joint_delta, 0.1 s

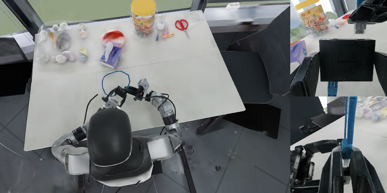R joints -24 -27 0 -15 46 38 38, 319 -44 148, 52 85 -2, 80 -50 -33, 7. L joints -36 45 -59 -16 -25 -3 25, 317 -11 117, 77 -64 0, -60 -72 -34, 56. Camera -68 -80 900, 40 -6 -91, -17 -99 -1

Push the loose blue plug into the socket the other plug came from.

R504501502499498498500493 L500500500500500500500459
